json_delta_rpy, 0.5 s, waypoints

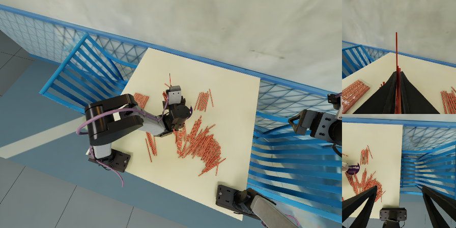R 275 -356 317, 46 -1 -89, 0 -100 1, 90. L 373 110 158, 91 41 -5, 41 -91 1, 7. Camera 40 12 699, 36 11 -93, 29 -96 0

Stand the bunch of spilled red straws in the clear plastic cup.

{"right": {"position": {"x": -0.1, "y": 0.1, "z": 0.0}}, "left": {"position": {"x": -5.1, "y": -1.0, "z": -9.6}, "rotation": {"roll": 1.5, "pitch": 0.6, "yaw": -0.8}, "grip": 0.03}}
